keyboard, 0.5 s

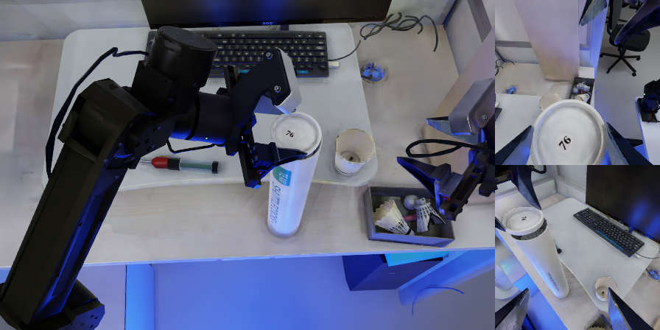R 215 491 265, -68 47 56, 64 2 77, 70. L 55 502 289, 86 49 14, 17 -3 -99, 66. Camera 909, 0 90 43, 100 1 0

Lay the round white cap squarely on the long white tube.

L> d3 f7 w1 x41
